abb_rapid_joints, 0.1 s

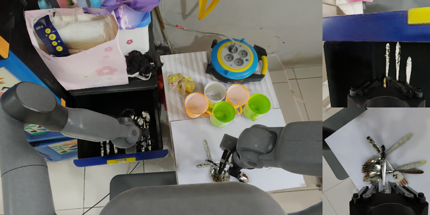R joints 89 45 -151 141 95 -40 1, 204 -267 66, -7 -2 -100, 88 -48 -5, 24. L joints 155 74 -65 -95 22 12 22, 408 35 -145, 21 -24 -95, -2 97 -24, 10. Camera 102 -17 976, 36 -2 -93, -6 -100 0
T_ROB_R: MoveAbsJ [88.5,44.8,-151.3,141.1,94.6,-40.1,0.6], vmax, fine, tool0;
T_ROB_R: g_MoveTo 24.0;
T_ROB_L: MoveAbsJ [154.8,73.8,-64.8,-95.0,21.5,12.2,22.3], vmax, fine, tool0;
T_ROB_L: g_MoveTo 9.5;

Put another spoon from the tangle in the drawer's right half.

T_ROB_R: g_MoveTo 24.2;
T_ROB_L: MoveAbsJ [163.3,78.4,-60.7,-84.8,26.4,14.7,18.0], vmax, fine, tool0;
T_ROB_L: g_MoveTo 0.0;
